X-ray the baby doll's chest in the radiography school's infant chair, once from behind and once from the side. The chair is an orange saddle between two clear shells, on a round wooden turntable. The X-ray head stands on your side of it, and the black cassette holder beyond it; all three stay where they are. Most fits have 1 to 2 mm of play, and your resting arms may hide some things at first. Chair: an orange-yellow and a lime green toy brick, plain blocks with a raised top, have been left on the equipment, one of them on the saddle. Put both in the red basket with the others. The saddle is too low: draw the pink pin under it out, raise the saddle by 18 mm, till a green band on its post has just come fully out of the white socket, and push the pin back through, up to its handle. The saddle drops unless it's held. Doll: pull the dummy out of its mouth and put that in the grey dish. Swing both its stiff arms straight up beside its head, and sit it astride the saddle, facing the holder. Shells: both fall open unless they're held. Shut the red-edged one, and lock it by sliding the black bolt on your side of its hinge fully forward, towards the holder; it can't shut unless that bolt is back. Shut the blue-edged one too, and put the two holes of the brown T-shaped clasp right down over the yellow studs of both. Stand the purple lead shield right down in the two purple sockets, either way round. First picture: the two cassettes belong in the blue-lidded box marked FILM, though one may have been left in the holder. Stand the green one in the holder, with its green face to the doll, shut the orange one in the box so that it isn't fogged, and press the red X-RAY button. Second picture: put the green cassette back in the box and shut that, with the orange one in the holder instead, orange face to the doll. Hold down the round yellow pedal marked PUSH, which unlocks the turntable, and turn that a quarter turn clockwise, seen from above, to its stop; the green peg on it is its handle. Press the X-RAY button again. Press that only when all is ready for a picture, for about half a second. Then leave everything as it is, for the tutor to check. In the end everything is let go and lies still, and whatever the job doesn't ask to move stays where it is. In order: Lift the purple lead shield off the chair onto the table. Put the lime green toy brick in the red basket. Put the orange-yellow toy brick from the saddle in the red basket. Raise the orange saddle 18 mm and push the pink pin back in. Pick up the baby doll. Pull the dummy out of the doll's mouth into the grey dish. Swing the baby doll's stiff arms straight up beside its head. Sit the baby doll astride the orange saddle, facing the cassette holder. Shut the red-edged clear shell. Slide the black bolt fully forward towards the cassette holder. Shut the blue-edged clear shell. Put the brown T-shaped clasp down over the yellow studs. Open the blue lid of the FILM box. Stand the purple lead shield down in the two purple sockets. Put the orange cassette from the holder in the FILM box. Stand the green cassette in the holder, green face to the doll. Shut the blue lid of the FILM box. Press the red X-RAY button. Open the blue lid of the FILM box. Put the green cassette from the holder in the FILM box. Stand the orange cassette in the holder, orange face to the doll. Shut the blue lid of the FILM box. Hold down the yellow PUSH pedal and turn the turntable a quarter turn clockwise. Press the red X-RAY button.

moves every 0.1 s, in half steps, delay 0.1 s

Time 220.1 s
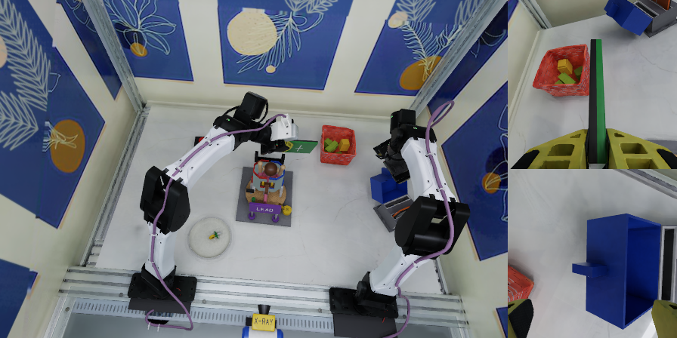C559 R616698376533592521539507408080 L530674383584552513498527404010

R524530498486504497500 L416488485473526490491
R522526498488504497500 L423512492471524488491
R522522498490504499500 L433530493469522489491
R520518498492504499500 L445530490469520489491
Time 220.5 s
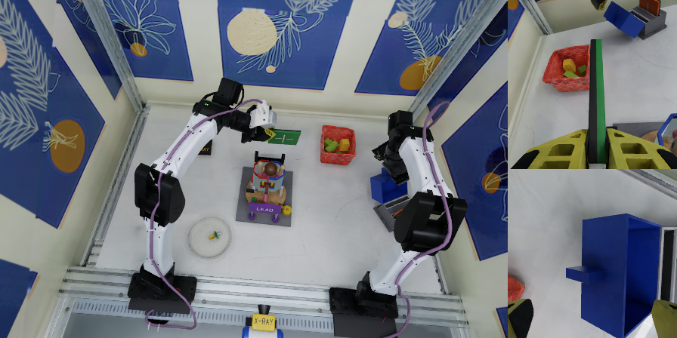C559 R617700376534592518539503408080 L518669388587548507494525403010

R520518498492506499500 L457518486473518486491
R520518498492506499500 L466506481477516486491
R518518499492506499500 L474500476479514488491
R518518499492506499500 L484506473481512492491
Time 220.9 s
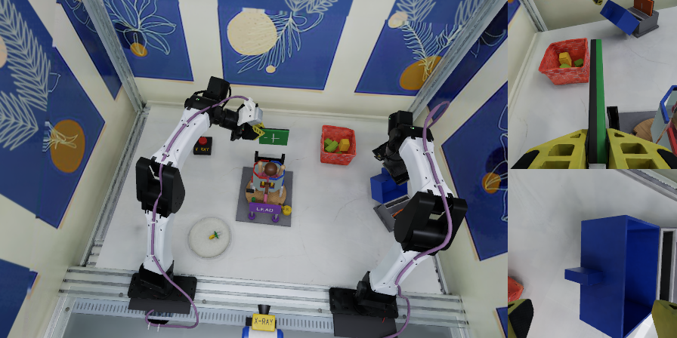C559 R617700375535592518539503408080 L510674392590545500492518402010

R518518499492506501500 L490514471481510494491
R514514499492504501500 L492520471481510494491
R510504499 L492526471482508495491
R502496498 L490534473480508496491
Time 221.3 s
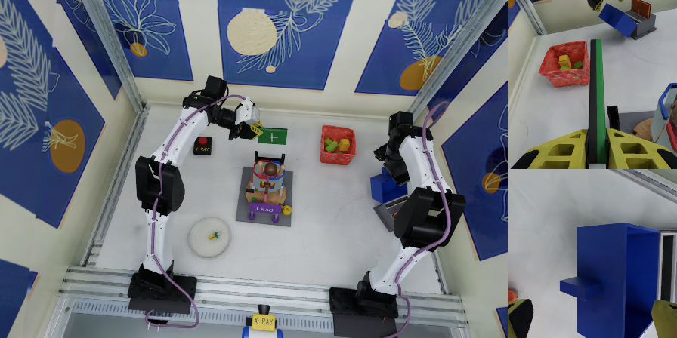C559 R620703376535592515538501407080 L509674392590543499490518402010

R500498494 L490536475482508495491
R497502492 L492526477484508495491
R498502494 L492520479486506495491
R498502496 L494518476484506495491
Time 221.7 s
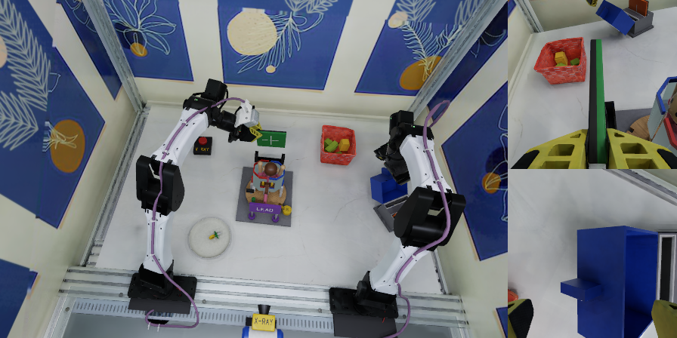C559 R620703376535593514537500407080 L508676392590543498490517402010

L494518476484506495491
L492514477484506495491
L492512477484506495491
L494512478484506495491
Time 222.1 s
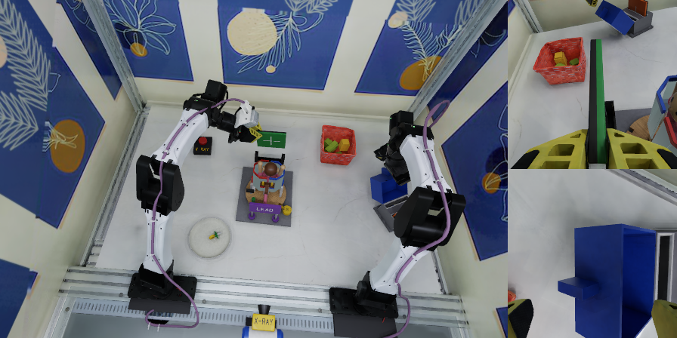C559 R620703376535593514537500407080 L508677392590543497489516402010

L496510480486504497491
L499512484488504499491
L499510490492502501491
L500506494
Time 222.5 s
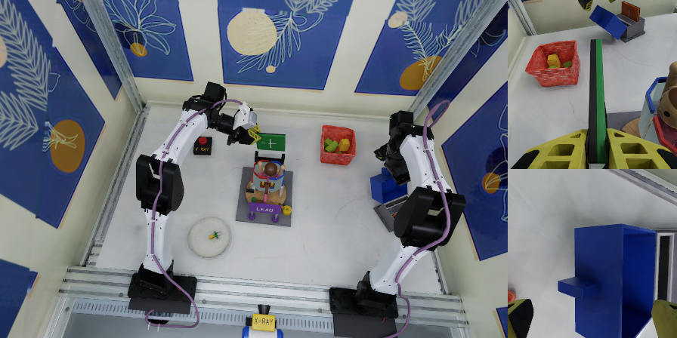C559 R620703376535593514537500407080 L508678390591540493487512402010

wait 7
L500496502
L500496502
L500496502
L500496502
L500496502
L500496500
L500496500
L500496500
L500500502
L500504502498500502491
L500510504
L500512506
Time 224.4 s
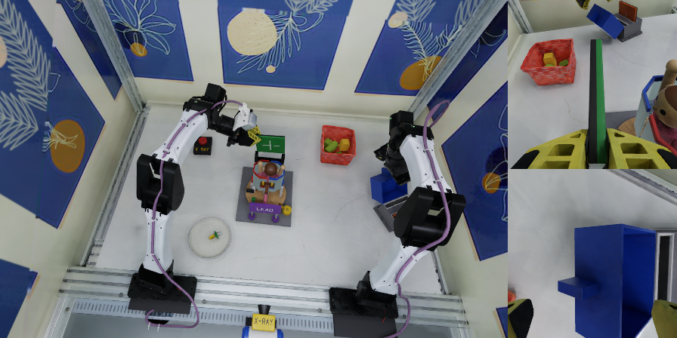C559 R620703376535593514537500407080 L508679389591541492487510401010

L501518508496500502491
L501524508
L501526508494500502491
L501524508
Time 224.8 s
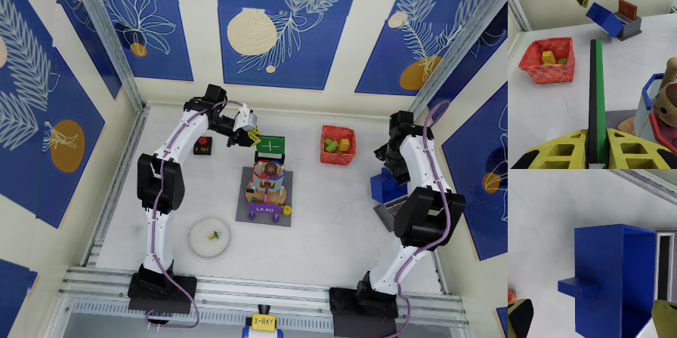C559 R620703376535593514537500407080 L508680389591541491487509401010

L497520508496498502491
L493518509
L493516507
L493516507
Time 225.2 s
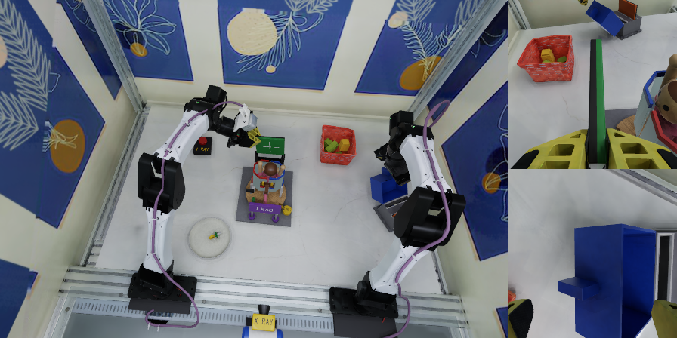C559 R620703376535593514537500407080 L507681390591541491487508401010

L496516504
L498516504
L498516504
L498516504
L498514504
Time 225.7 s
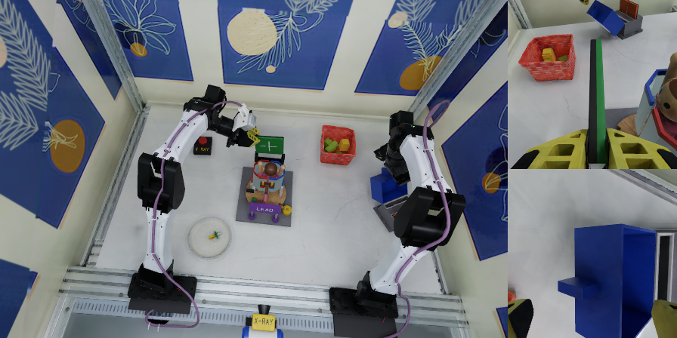C559 R620703376535593514537500407080 L507682390591541492487508401010

L498512502
L498508502
hold
hold
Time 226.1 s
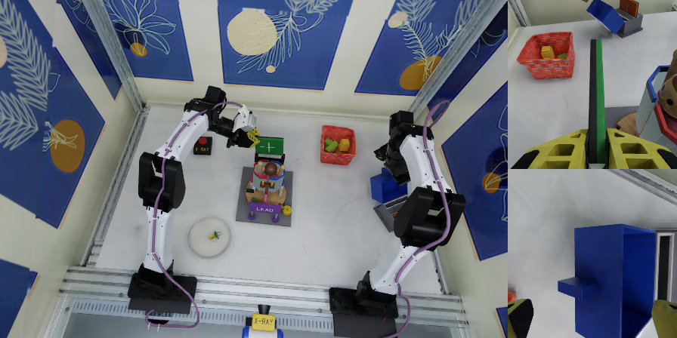C559 R620703376535593514537500407080 L507683390591541491487507401010

L504496500494496500491
L510490497490494501491
L510490497490496501491
L510492497492496501491
L510490497
L510490497
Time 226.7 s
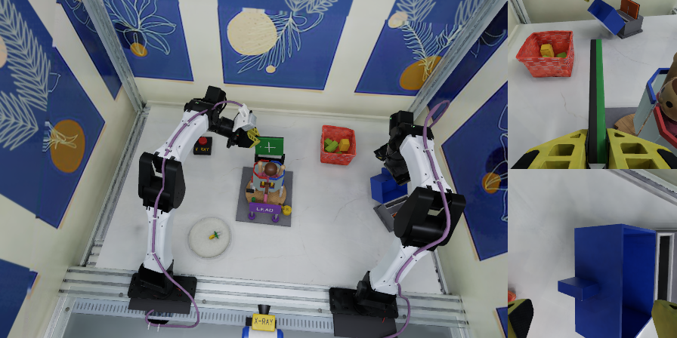C559 R620703376535593514537500407080 L507683390591541491489503401010

L510490497
L510490497
L506490498
L504492500
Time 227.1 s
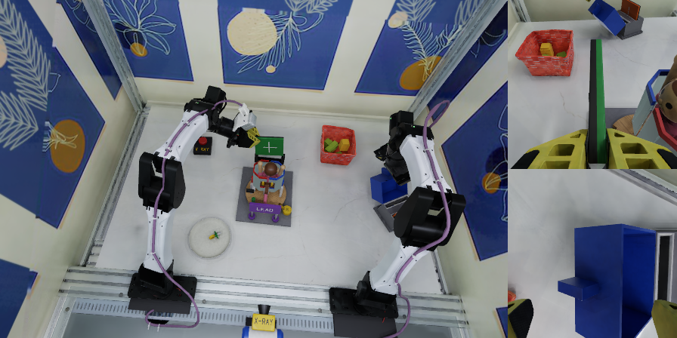C559 R620703376535593514537500407080 L507683390591541491490501401010

L504492500
L504492500
L504492498
L504492498
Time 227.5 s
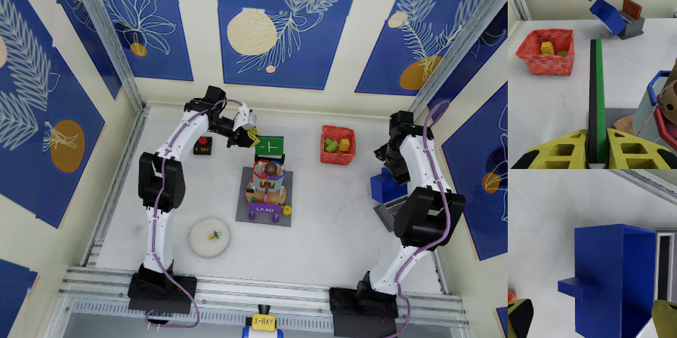C559 R620703376535593514537500407080 L507683391591541492491500400010

L502492498
L502492498
L500492498
L500492498
L500492498
L500492498
L500492498
L500492498
L500492498
L500494498
L500492498
L500494498
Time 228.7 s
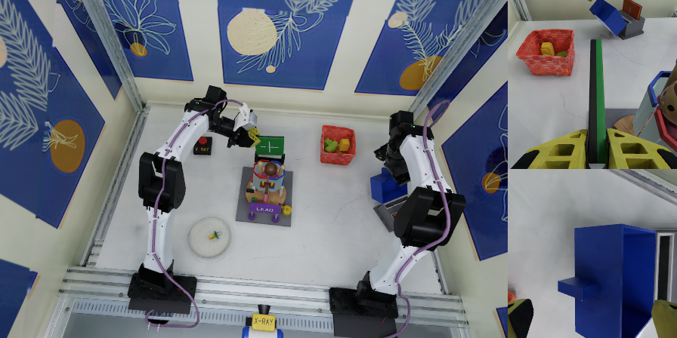C559 R620703376535593514537500407080 L507683391591541492491501400010

hold
hold
hold
hold
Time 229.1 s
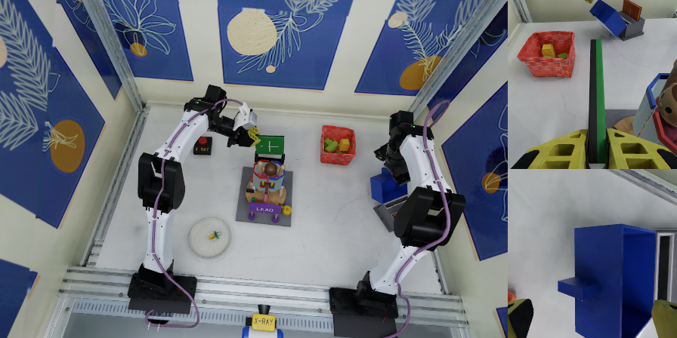C559 R620703376535593514537500407080 L507682390591541492491501400010

hold
L500506502
L502510502498502500491
L498516504
L494520504496500502491
L493524507
L496528504497498506491
L502532502497498510491
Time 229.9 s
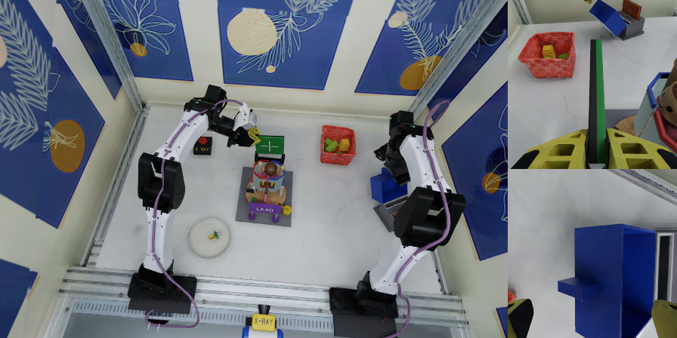C559 R620703376535593514537499407080 L507682391591541492490503401010

L506536500497500512491
L506532498497500510491
L504532500497500510491
L502536502497498512491
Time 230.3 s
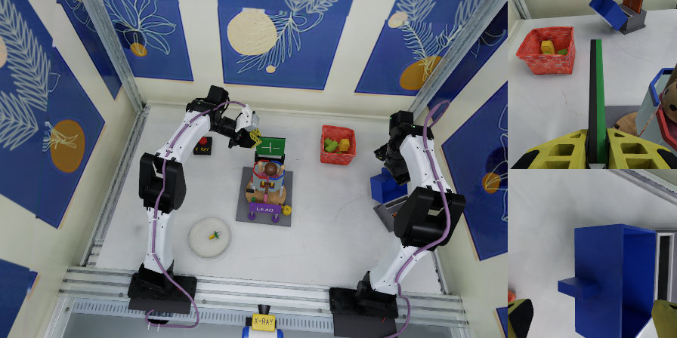C559 R620703376535593514537499407080 L508683390589544493490504401010

L500536502497498512491
L502538502495498510491
L500540502493498511491
L500540504493498509491
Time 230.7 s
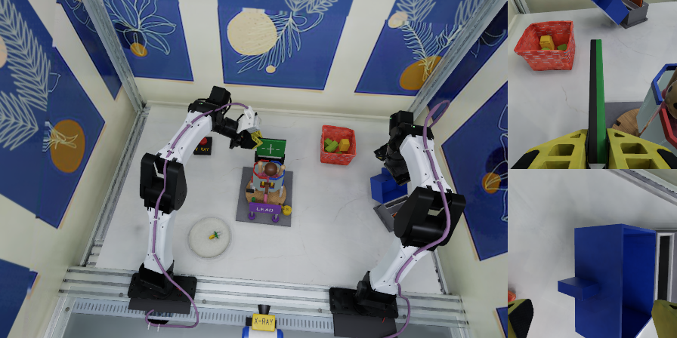C559 R620703376535593514537499407080 L509685390588548494490505401010

L498544504491498509491
L498548506491498507491
L498550506489498507491
L498556506489500507491
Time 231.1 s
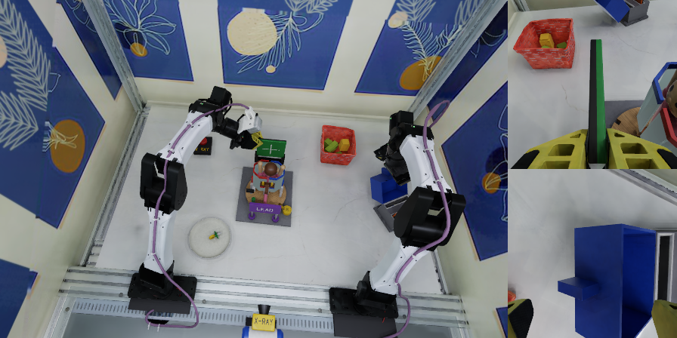C559 R620703376535593514537499407080 L509685390587549494490505401010

L501558508487500507491
L501562508487500507491
L501566508485500507491
L501572510485500507491
L501572510485498507491
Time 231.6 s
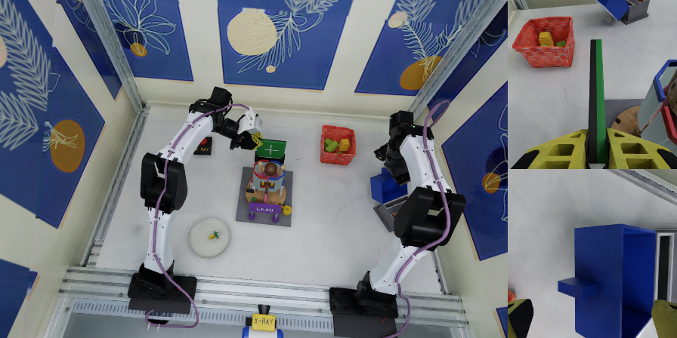C559 R620703376535593514537499407080 L509686390587549494490505401010

L501566508485498507491
L499560508486498505491
L501560508486498505491
L501560508486498505491
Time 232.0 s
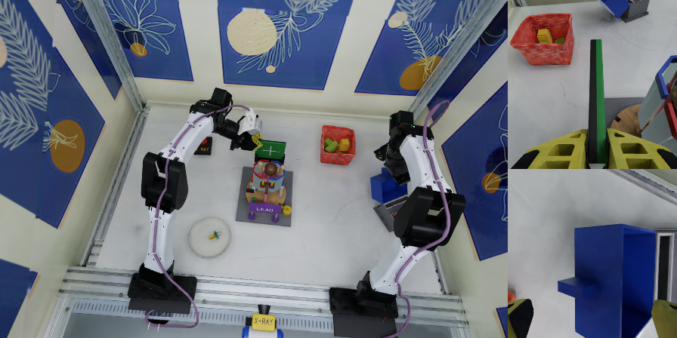C559 R620703376535593514537499407080 L509688390587550493490504401010

L501556508486498505491
L498552506486500505491
L498538504490500505491
L498516502
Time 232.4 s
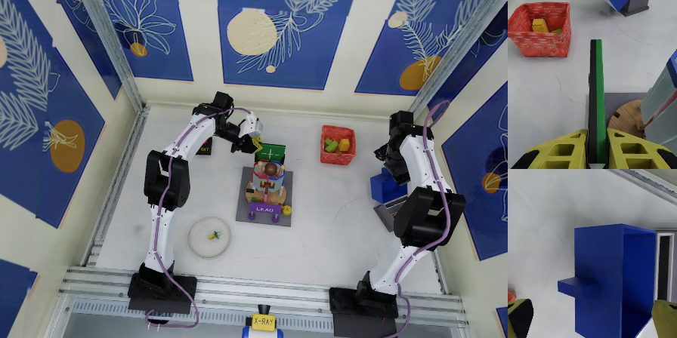C559 R620703376535593514537499407080 L509693391586550491490500401010

L498512502
L498512502
L498510502
L500500500500500500491
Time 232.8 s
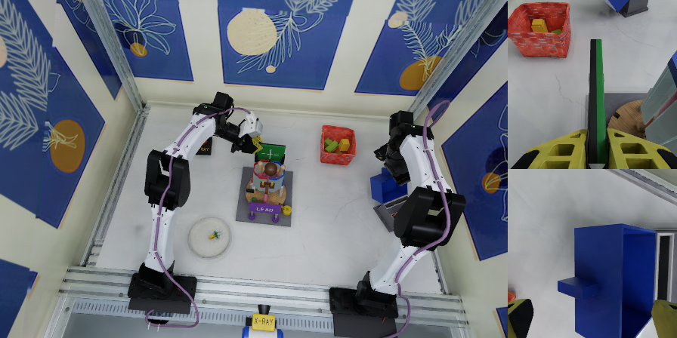C559 R620703376535593514537499407080 L510693391586550491490499401010

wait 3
R503518508504500500500 L500502498498500500514
R503536516508500497500 L500500498498500500514
R503552514506500498500 L500502498498500500511
R503554518508500497500 L500494498
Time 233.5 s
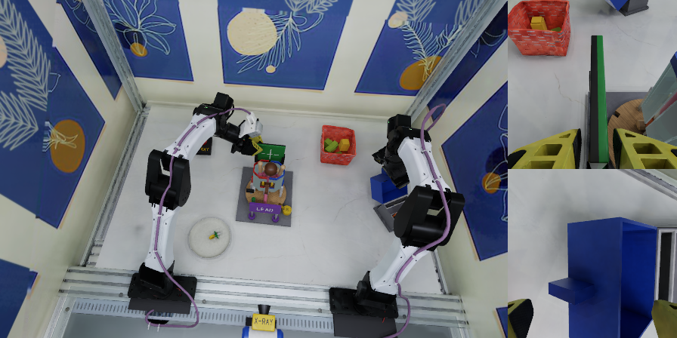C559 R619707374535593512537498407080 L510695391586550490490499401022

R507544513508500497500 L478476502504496498500
R508538505506500498500 L456466506504490498500
R515498487 L444460507506488498500
R522462470506500500500 L437446509508486497500
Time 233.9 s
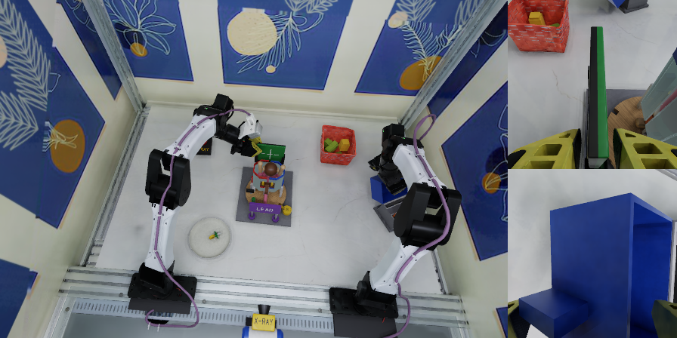C559 R619716373534593511538497407080 L508697391586551490491496401022

R525442464 L445430509514488495500
R532422447506502498500 L447434518512480499500
R536416429 L446450529506470503500
R530430431 L452462532502470506500
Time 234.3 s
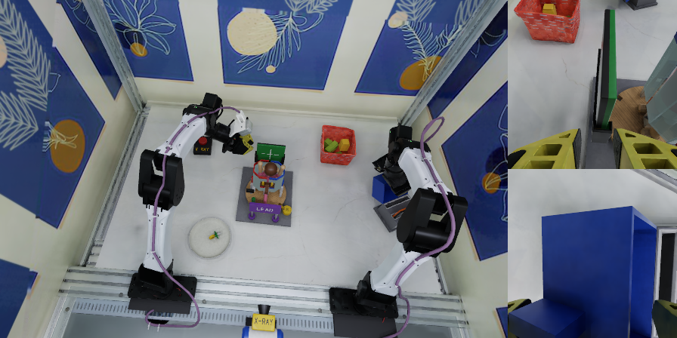C559 R621713371534593514538500408080 L501695393586551495497496400022

R530440421 L447472536501464508500
R529448413 L443478535501460510500
R522454422 L448474526503464508500
R523460414 L446470533505462508500
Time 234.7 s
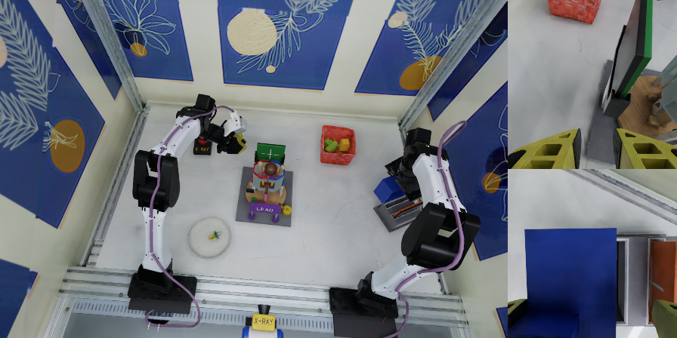C559 R627705363535592515536501407080 L495699396582556504511490401022

R524468408 L443468539505458510500
R521476416 L449466534507462507500
R523488414 L443468537505460510477
R523502416498496498500 L439468541505456510477
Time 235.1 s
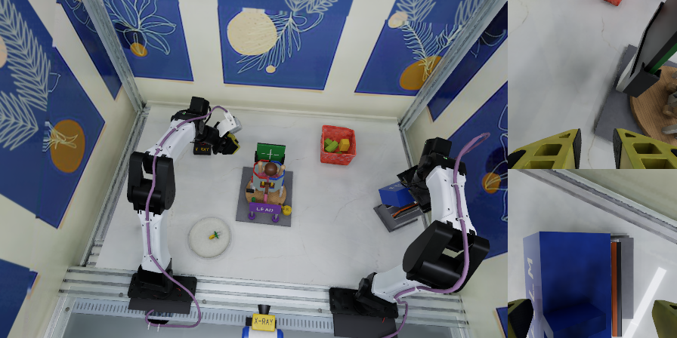C559 R632700351536592515535501406080 L489703399577563514528486405022

R518504430 L447466536507462507493
R516508447502494500500 L441468541505458510500
R511510463504492500500 L436468545505452512500
R511510469508492499500 L428472550503446514500
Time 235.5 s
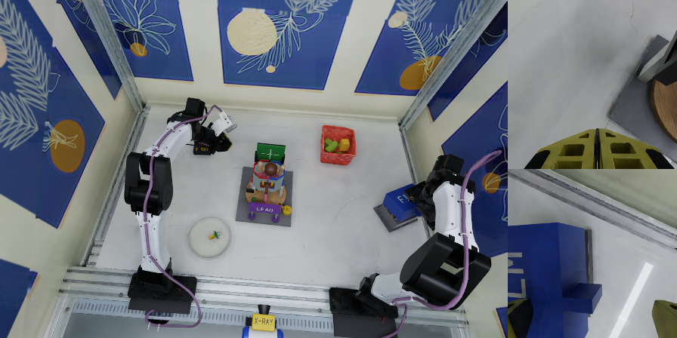C559 R636704337535593509534496406080 L481707403568569523547484413000

R512506475510492497500 L422474551501442516500
R511498489512492497500 L420474553501442516500
R511500493510494495500 L418474553501440518500
R509502493508496495500 L418476555501440518500
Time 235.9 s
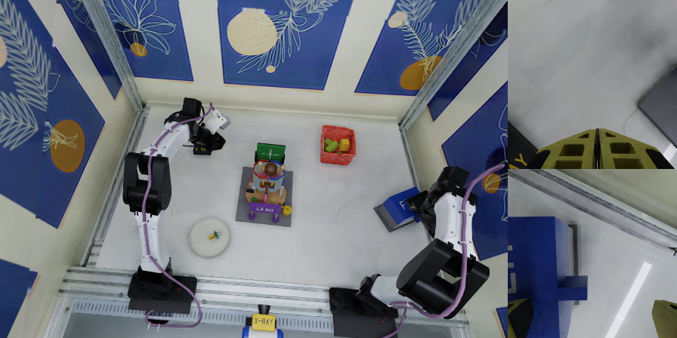C559 R637708333534594511536498407080 L473711407554577533567484428000

R509506491506498496500 L417478559499440518500
R511508489 L417482561499440518500
R511508487 L417492559497440518500
R511508487 L431504538495452514500
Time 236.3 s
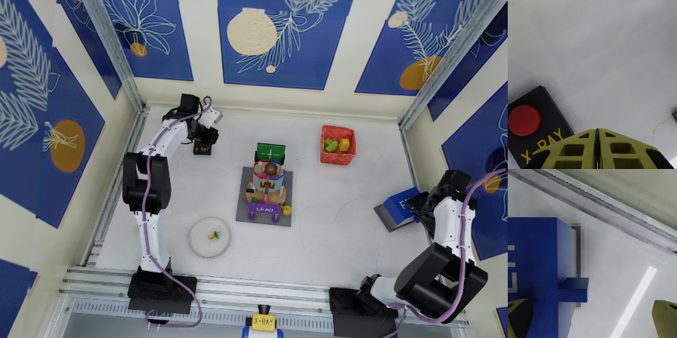C559 R637708333534593515538501407080 L464711414537583542584489447000

R511508485 L436510529493456513500
R511508485 L440504529495458512500
R509508485 L443496533497460512500
R509508485496504496500 L450492528499466510500
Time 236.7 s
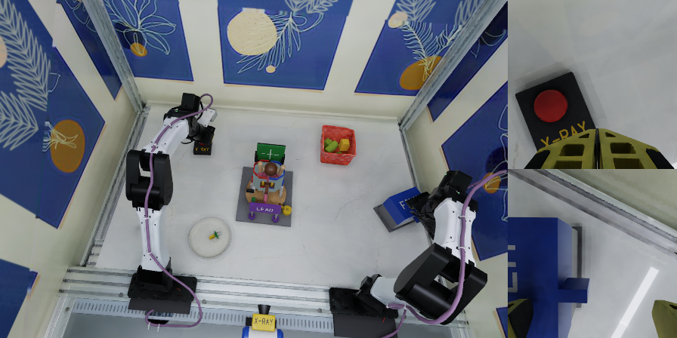C559 R637708333534593516539502408080 L458715416525587542593492463000

R509508485496504496500 L454492526499470508500
R509508485496504496500 L458490526499472508500
R511508485496504496500 L460490527501472508500
R511508485496504496500 L462492525501472510500
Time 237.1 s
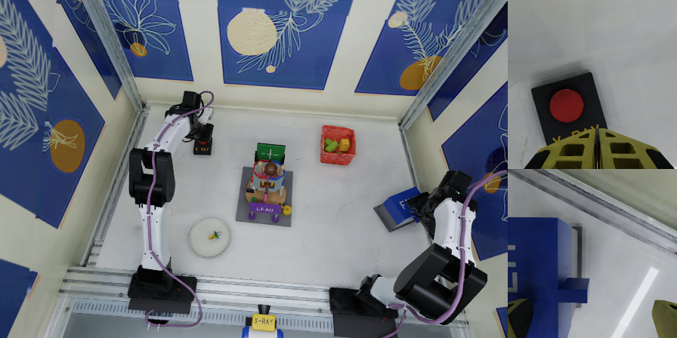C559 R637708333534593516539502408080 L455716419517589542596494473000

R509508485496504496500 L464492523499474510500
R509508485496504496500 L466490523501476510500
R511508485496504496500 L473488518503482508500
R511508485496504496500 L477486512502486506500
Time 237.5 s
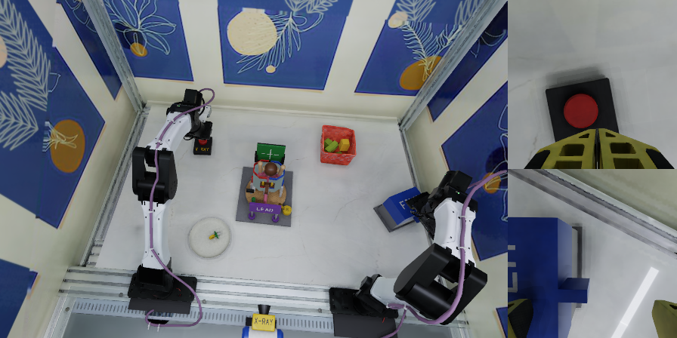C559 R637708333534593516539502408080 L453717421511591541598497482000

R509508485496504496500 L481484512504488504500
R509508485496504496500 L483482513504490504500
R509508485496504496500 L483482513506492503500
R511508485496504496500 L483482513506492503500
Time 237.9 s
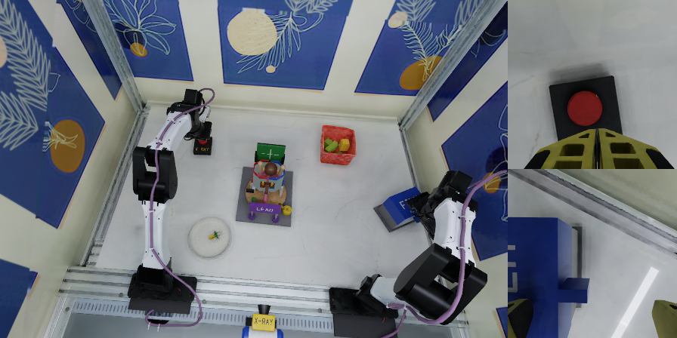C559 R637708333534593516539502408080 L452718421509591540599497484000

R511508485496504496500 L487484511506494503500
R509508485496504496500 L489486511504496502500
R509508485496504496500 L491488509
R511508485496504496500 L492492505
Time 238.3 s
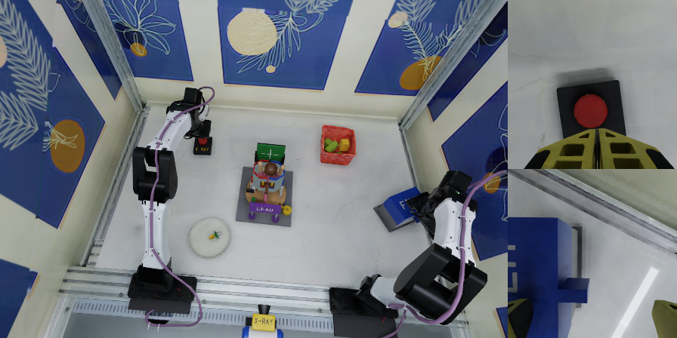C559 R637708333534593516539502408080 L451716422507590542599499486000

R511508485496504496500 L494504498
R511508485496504496500 L496506496
R509508485496504496500 L500506496
R509508485496504496500 L500506496
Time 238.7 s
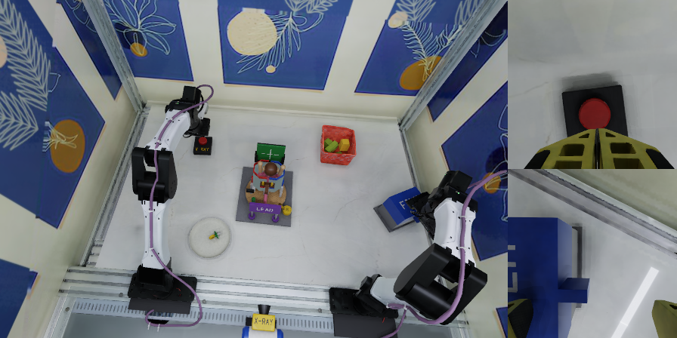C559 R637708333534593516539502408080 L450715423506590543599499487000

R509508485496504496500 L500506496
R509508485496504496500 L500506498
R509508485496504496500 L500506498
R511508485496504496500 L502506498
R511508485496504496500 L502504498
R509508485496504496500 L502504498
R509508485496504496500 L502504498
R511508485496504496500 L502504498
R511508485496504496500 L502504498
R509508485496504496500 L502504498
R509508485496504496500
R505482488498500496500 L498534498494500500500
R499454492502496496500 L494562500488498501500
R496438494504494496500 L490578501486498501500
R499428490513482489500 L492576503486498501500
R503424488524472480500 L495556506492498501500
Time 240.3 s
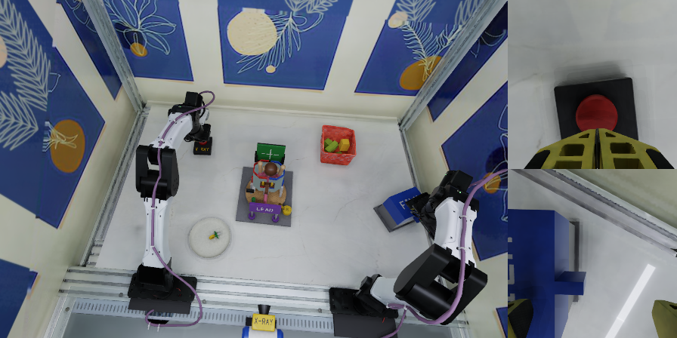C559 R636707331532593515540500408080 L449726422505593536599499487000

R499432482532464475500 L499522510
R491452483532458475500 L499520508
R494466497534452475460 L498518506
R499468508536450473460 L497518506
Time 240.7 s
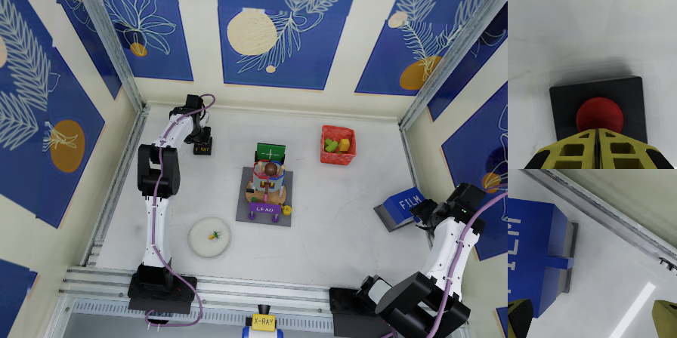C559 R635701324537589528552505415070 L449728422505594534599499488000

R504468520540448469460 L498516506
R504464526541444466460 L498516506
R507466534543444464469 L498488504504500500500
R507468538543442462494 L498460502508500499500
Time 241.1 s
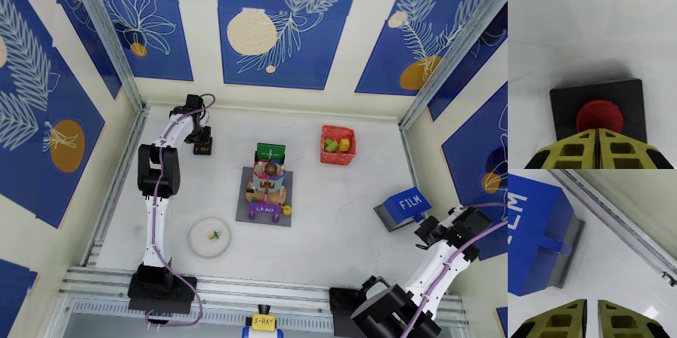C559 R634703321536582544567510426003 L449728422505594534599499488000

R508474544543442460500 L498446502512500499500
R510474545545442458500 L498430502514500499500
R514478549547442456500 L498426502516500499500
R516480551546442454500 L498426502516500499500
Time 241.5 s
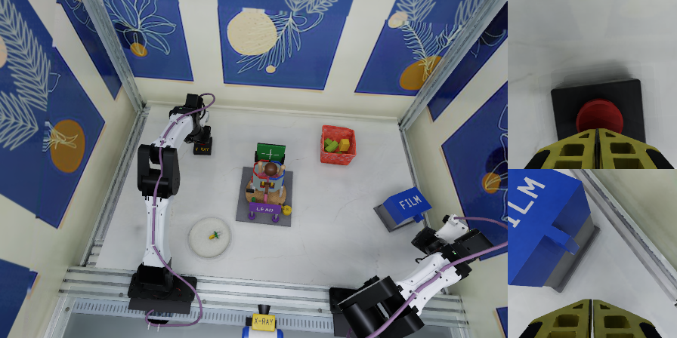C559 R634709321531572562581514443000 L449727422505593535599499488000

R514490551544444454500 L498428502514500499500
R512490549541450457500 L498424504516500499500
R510484543537458457500 L498424504516500499500
R511474539533466459500 L498424504516500499500
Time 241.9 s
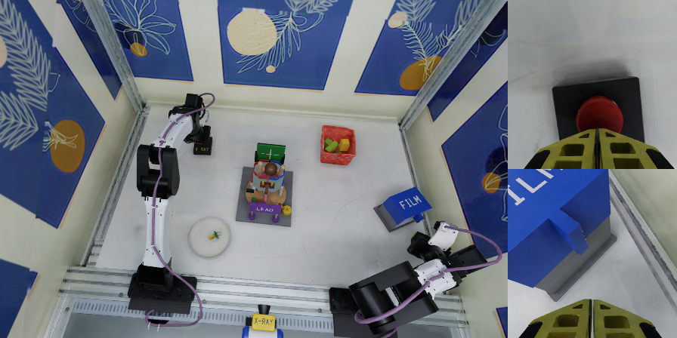C559 R635716324523562575590515460000 L449727422505593535599499488000

R513470531529472463500 L498422506516500499500
R510472527525478468500 L498422506516500499500
R508472523524480472500 L498422506516500499500
R506474520520482474500 L498426506516500499500
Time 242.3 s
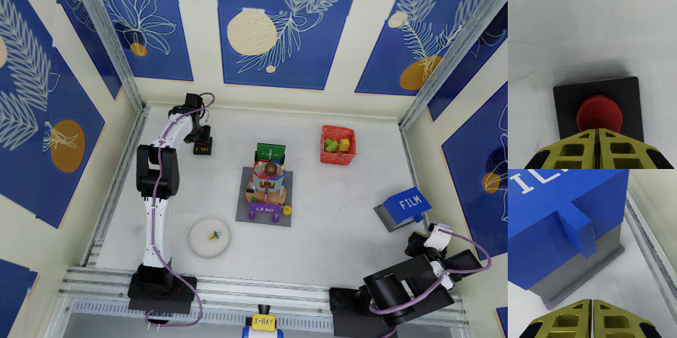C559 R635720327520553582595509471000 L449725422505593536599499488000

R505474518520484476500 L498442504512500499500
R505476518518486478500 L498468502508500499500
R503480516518486480500 L500494500
R505474516517488483500 L500508500
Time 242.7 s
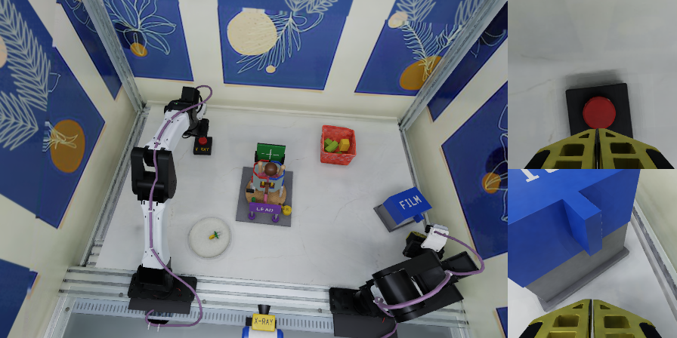C559 R634723328518550585597507475000 L449716422506590542599499488000

R507468513515488483500 L500506504
R507462513515490483500 L500504506
R505464514513490485500 L500504506
R505466512513492485500 L500502504
